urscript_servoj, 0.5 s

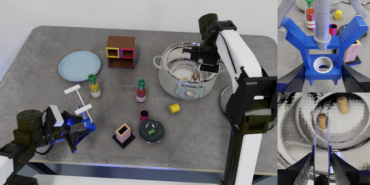R joints 6 121 117 -61 7 -164, 513 -263 146, 39 -7 -92, 16 99 -1, 29. L joints -8 48 12 4 40 23, 223 154 104, 52 -74 -42, -81 -58 1, 46. Camera -78 -30 726, 58 2 -81, 5 -100 1
servoj([0.1106, 2.1146, 2.0368, -1.0585, 0.1251, -2.8555]) # right
rq_move(172) # right
servoj([-0.1457, 0.8292, 0.2014, 0.0702, 0.7057, 0.4090]) # left
rq_move(122) # left

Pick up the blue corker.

servoj([0.1117, 2.1049, 1.9786, -1.0023, 0.1249, -2.8538]) # right
rq_move(179) # right
rq_move(255) # left
